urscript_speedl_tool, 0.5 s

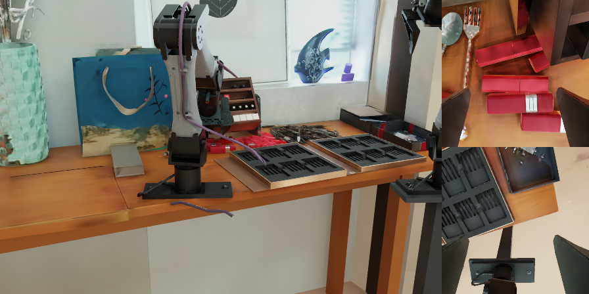R 575 139 1310, -2 87 48, 100 1 2, 87. L -45 394 1336, -9 70 71, 99 -1 14, 86. Camera 444, 0 31 95, 100 0 0

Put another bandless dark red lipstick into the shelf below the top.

speedl(in_tool([0.000, 0.000, 0.000, 0.00, 0.00, 0.00]), a=5) # right
rq_move(0) # right
speedl(in_tool([0.000, 0.000, 0.000, 0.00, 0.00, 0.00]), a=5) # left
rq_move(0) # left
